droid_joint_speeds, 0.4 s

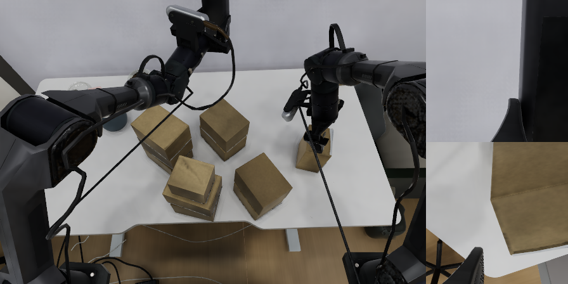R joints 10 121 -78 -14 65 -39, 343 -285 162, -19 -27 -94, 85 -53 -2, 99. L joints -28 126 -83 -1 -43 2, 548 -5 373, 87 -49 8, -49 -87 0, 62. Camera -1 3 770, 48 1 -88, -3 -100 -3

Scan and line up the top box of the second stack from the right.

[-0.18, 0.03, -0.03, 0.28, 0.05, 0.37, 0.00, 0.00, 0.00, 0.00, 0.00, 0.00, 0.00, 0.55]
